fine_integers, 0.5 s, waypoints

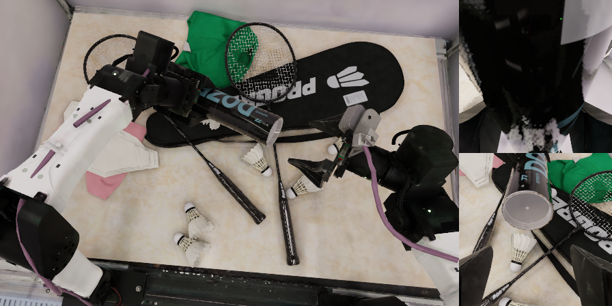R 334 -111 221, 42 88 -24, 90 -43 0, 83. L 436 101 141, 36 -40 -84, 84 -26 48, 62. Camera 154 23 771, 25 2 -97, 10 -99 0
33406,-11067,22058,-17451,-11062,-13630,8250,43579,10067,14105,21242,14534,1016,6205

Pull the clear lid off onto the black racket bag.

34032,-8804,21573,-17463,-11051,-13604,8222,43807,10112,14130,21231,14527,1093,2105
